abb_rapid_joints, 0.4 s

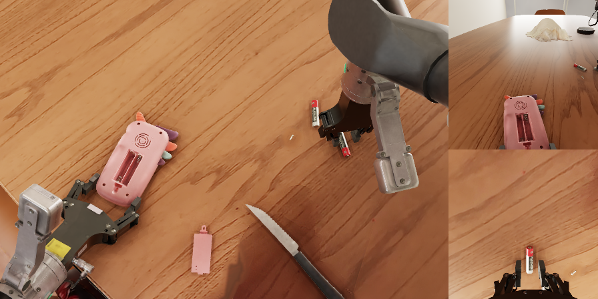R joints 83 -1 -124 -35 -41 -66 21, 514 -70 30, -4 -2 -100, -40 92 0, 24. L joints 36 11 -10 -107 -7 3 -24, 362 243 19, 88 -30 -38, -33 -95 0, 63. Camera 109 32 844, 39 8 -92, 19 -98 0
T_ROB_R: MoveAbsJ [83.2,-0.8,-124.0,-35.3,-41.2,-66.1,20.9], vmax, fine, tool0;
T_ROB_R: g_MoveTo 24.1;
T_ROB_L: MoveAbsJ [35.8,11.2,-10.1,-106.6,-6.7,3.0,-23.9], vmax, fine, tool0;
T_ROB_L: g_MoveTo 63.4;

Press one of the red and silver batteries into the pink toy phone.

T_ROB_R: MoveAbsJ [82.5,-1.2,-124.3,-34.3,-43.2,-66.2,19.1], vmax, fine, tool0;
T_ROB_R: g_MoveTo 25.0;
T_ROB_L: g_MoveTo 53.1;
